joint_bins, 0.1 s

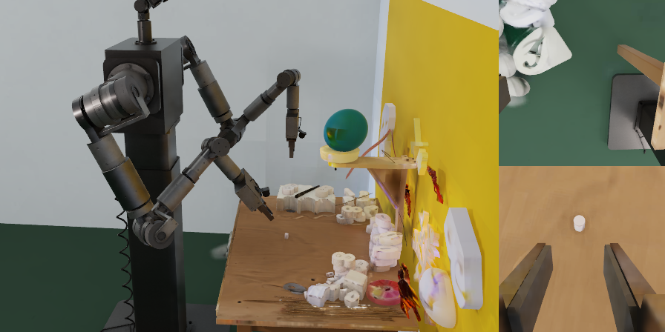R joints 114 -93 -127 -107 -5 94 26, 403 -86 89, 61 11 -79, 17 -98 0, 26. L joints -116 -88 104 -110 -13 134 -20, 456 410 141, 1 -4 -100, -2 -100 4, 80. Camera 522 -1838 896, -10 93 -34, 99 10 0

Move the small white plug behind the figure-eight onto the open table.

done
